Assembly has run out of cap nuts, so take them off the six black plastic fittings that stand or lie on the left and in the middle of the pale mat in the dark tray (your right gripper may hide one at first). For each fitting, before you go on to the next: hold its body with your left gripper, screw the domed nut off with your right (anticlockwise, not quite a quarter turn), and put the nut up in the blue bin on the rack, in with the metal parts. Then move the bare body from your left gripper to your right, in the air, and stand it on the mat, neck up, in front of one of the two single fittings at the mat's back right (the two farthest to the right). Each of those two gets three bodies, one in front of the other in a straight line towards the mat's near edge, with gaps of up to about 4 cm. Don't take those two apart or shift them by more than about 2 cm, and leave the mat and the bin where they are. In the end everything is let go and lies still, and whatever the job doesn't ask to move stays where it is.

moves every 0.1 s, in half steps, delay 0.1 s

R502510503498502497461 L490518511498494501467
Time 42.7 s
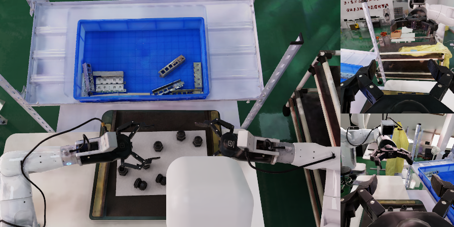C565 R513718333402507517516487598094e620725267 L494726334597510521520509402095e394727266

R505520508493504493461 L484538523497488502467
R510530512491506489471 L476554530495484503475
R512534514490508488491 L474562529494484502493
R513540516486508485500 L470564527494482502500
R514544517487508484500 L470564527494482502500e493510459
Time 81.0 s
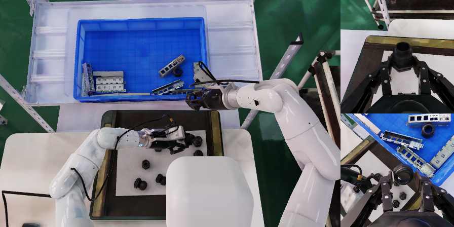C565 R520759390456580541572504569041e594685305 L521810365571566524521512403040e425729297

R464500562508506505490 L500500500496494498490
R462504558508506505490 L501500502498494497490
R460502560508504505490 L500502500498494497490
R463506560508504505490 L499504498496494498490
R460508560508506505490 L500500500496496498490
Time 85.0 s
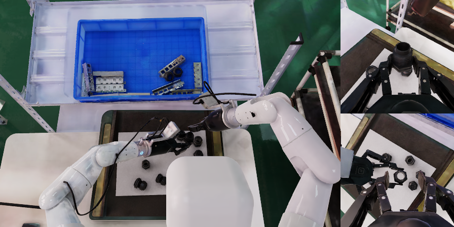C565 R525787371458588522580524556053e597695304 L521810365572559536554484417040e417733289

R492534488
R491538494
R491540494497500499500
R492528495
R492522498
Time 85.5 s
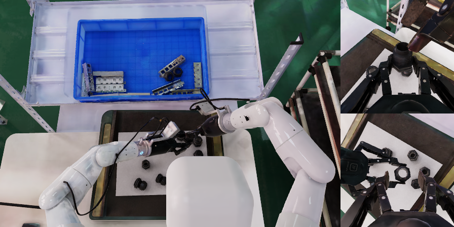C565 R523796369458589520580525555053e595699304 L521810366572559536554485417040e417733289

R494522499
R494520499
R496518501
R496518501
R496518501
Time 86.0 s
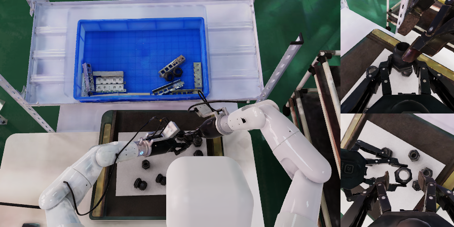C565 R522800368458589519580525555053e594702304 L521809366572559536554485417040e417733289

R496514501
R497510499
R500506500
R500504500
hold
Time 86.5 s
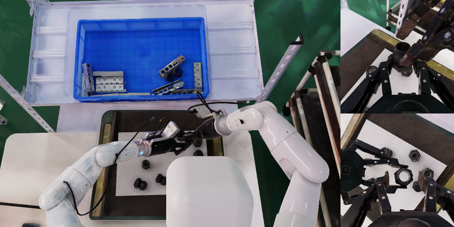C565 R521802369458589519580525555053e593703305 L521809366572559536554485417040e417733289

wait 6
R500504500
R500508500
R502508499
R500504500
R501502502500498500460
R500500500500498500460
R498500497498500501460
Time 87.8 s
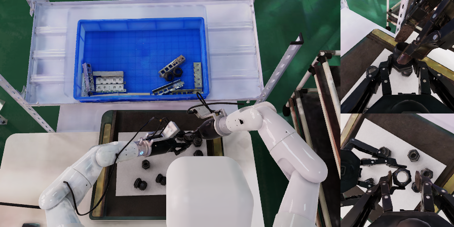C565 R521803369458589519579525555039e593704305 L521810366572559536554485417040e417733289

R502500499500500500466
R502500499500500500466
R502500499500500500466
L499500498499500498523
L499498498499500498523
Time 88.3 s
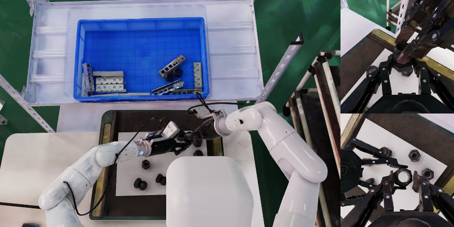C565 R521803369458589519579525555035e593704305 L521810366572559536554485417040e416733289

L487494492500500500520
L476488485500500500506
R503504493503494501490 L454486480
R506508487504490499490 L440484477501498502500
R511514481507486500490 L432504487504494502500
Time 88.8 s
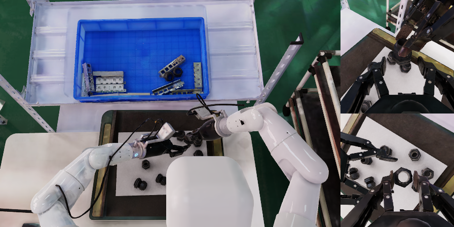C565 R522804367458589519578524558035e594704304 L516806362572559536554484417061e411732286

R514516477509480499490 L432522502508490502500
R521522467511476498490 L433540508507488503500
R519522464513472498490 L439546509507488503500
R523528461516470499490 L441548508507488503500
R523528461516470499490 L438550504505488504500
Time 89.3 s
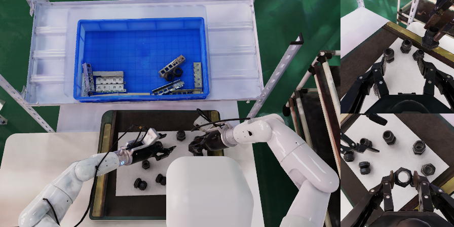C565 R526809359455588518562516576035e602709298 L500812364568557546561492421061e405735275

R524528460513472498490 L438550500503488505500
R523526461513472498490 L437548498504486507500
R519534464514472500490 L442552495503488505500
R517540465513474498490 L450558492503492505500
R515548471509482499490 L473562491501494502500
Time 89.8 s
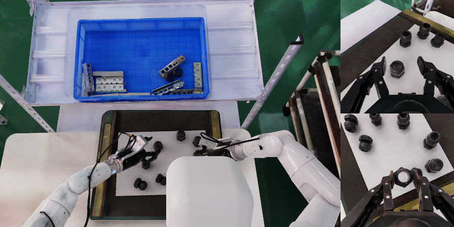C565 R531818349452586517538504592035e610714290 L485824365560558556568500427061e404741266

R510552482507486500490 L495560489
R506534491503494501490 L506538491
R499528498 L506514494
R493528504 L503502498
R496534501
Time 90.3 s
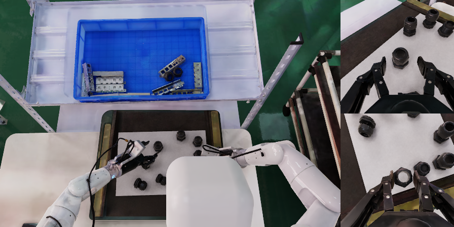C565 R534828345451586516530499595035e610720286 L483833364559558557570500428061e409747263

R494524502
R495518503
R495516503
R495514503
R495512503
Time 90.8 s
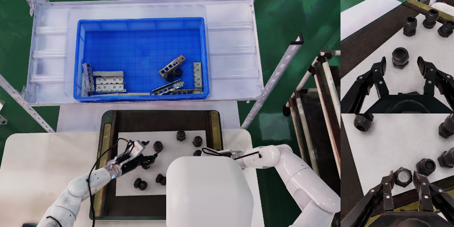C565 R534835344451586516530500595035e608724286 L483833364559558557570500428061e409747263

R496512505
R495512503
R495508503
R497502502
R495498503
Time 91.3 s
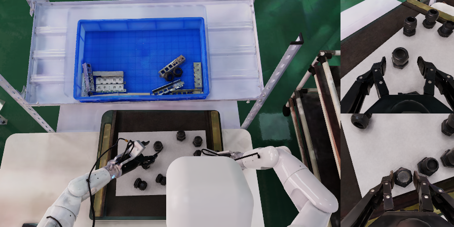C565 R534838344451586516530500595035e606726286 L483833364559558557570500428061e410747263

R495498503
R497498502
R497498502
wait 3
R497506499 L511520510502496496500
R494512499501498502490 L520540520506494494500
R497512499 L530554516503492491500
R499506498 L535554517502492489500
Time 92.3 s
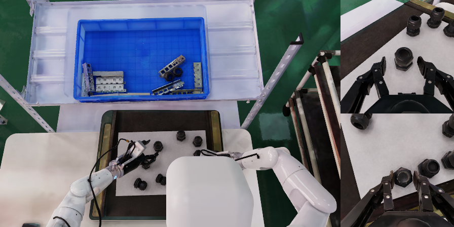C565 R533839345450585516529499596035e606727286 L484838367558555560571502430061e416752263

L527542511499494491500
L523524509497496495500
R501502502499500498521 L509508511
R501502502499500498521 L503504508
R500478500502498499518 L499502506502500499460
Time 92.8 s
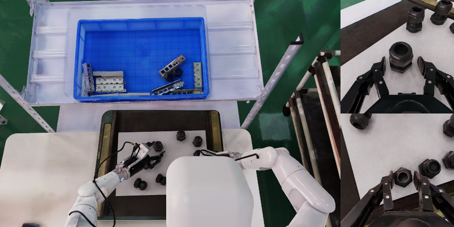C565 R532839345450585516529500596043e606727286 L488847369558553562573500432061e429757268

R503458498500500500505 L501500504502500499460
R504442507499502498500 L499500503500500500460
R503438508496506498500 L498500501498500501460
R497444517493512497500 L499486503499500503460
R498456523488520496500 L498472504501502504460
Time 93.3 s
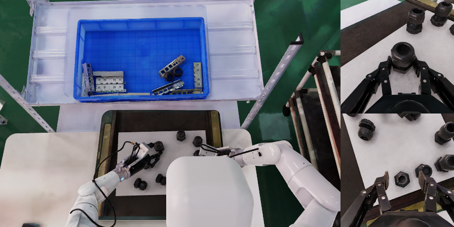C565 R532827346451586516534502594054e608720288 L489846369559552562573499432041e429756269

R491464530485524495500 L498462501501506504490
R485468531483528497500 L497456502501506504490
R486472533483528497500 L501450504502506506490
R490474533482528495500 L505448508503508508490
R488472532482530495500 L517452511503512508490
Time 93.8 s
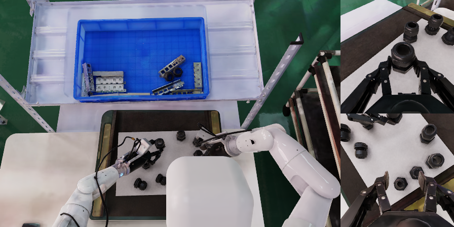C565 R529819353457589514557515581054e603712296 L491836369560554559570500429041e419753266

R485470531483530497500 L525456512504514509490
R488472532483528497500 L537462512504516509490
R488472532481528496500 L543468510504518509490
R485474529483526497500 L546474508503520512490
R485476524486524497500 L553478504502522513490e511462560
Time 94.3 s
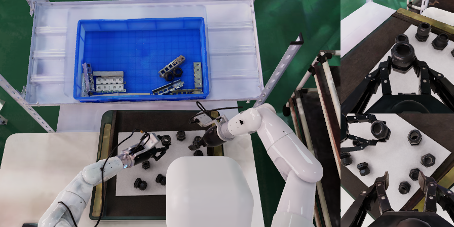C565 R527812362463593510577524559054e590706305 L498829370562559551560506420041e415745275

R493488512472558501500 L556478502502524513490
R497494502462592508500 L553478501502524513490
R501500497461598509500 L549480494500522514490
R503500501462598508500 L548482490500524514490
R502498503462598508500 L543474489501524516490
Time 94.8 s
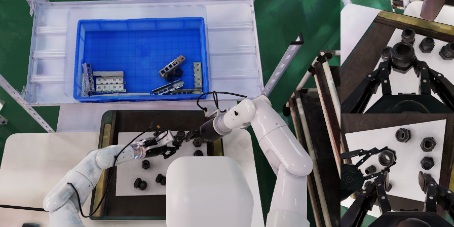C565 R526810363464593507592536485054e584703309 L511826368564567538542511410041e420736289

R499496503461598509500 L537468488500522514490
R501484504479556504500 L532456491502520513490
R498468501496510501500 L527450494500516512490
R501458502 L524446496503516508490
R504458502 L522448500502514506490
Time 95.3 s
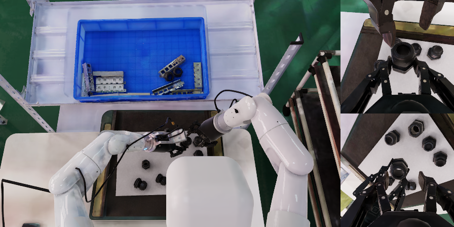C565 R525806362464593506569532435054e583700309 L518818364561575526524514404041e425726300

R501462502 L516458499499510506490
R501466502 L514462500501508504490
R502480499 L508478502
R502492499 L504492499
R502500499
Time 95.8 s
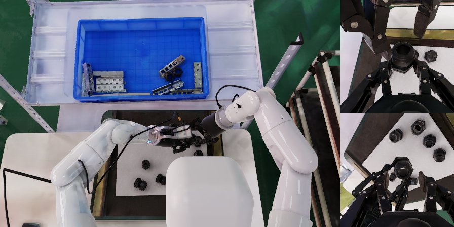C565 R525798363463593506569532435054e584695309 L521809364560577522516515403041e428719304

hold
hold
hold
hold
hold
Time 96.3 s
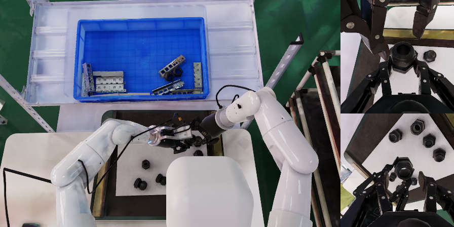C565 R525798362463593506569532435054e584696309 L522810364560577522516515402041e428719304

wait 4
R496512501
R493520500
R494522499
R496514501
R497510502
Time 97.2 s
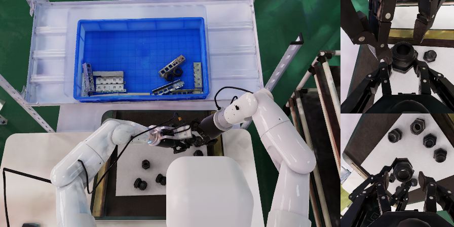C565 R524801362464593506569531434054e583697310 L522809364560577522516515402041e428719304

R498508501501500502500
R500506500
R500504500
hold
R498502501500500500460
